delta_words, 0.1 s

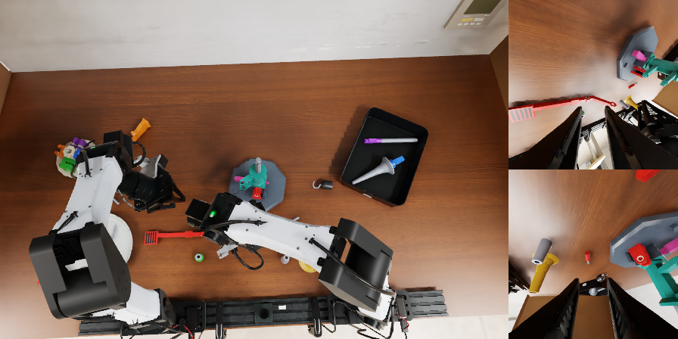R 31 804 174, 40 88 25, -45 -5 89, 38. L -193 797 230, 52 85 -4, 83 -49 28, 32. Camera 903, 0 93 37, 100 0 0

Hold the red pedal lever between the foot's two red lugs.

R right 19 down 33 away 6 tipnear 1 cw 2 tipright 2 close 1 L left 19 up 5 near 19 tipnear 9 ccw 20 tipleft 6 close 1
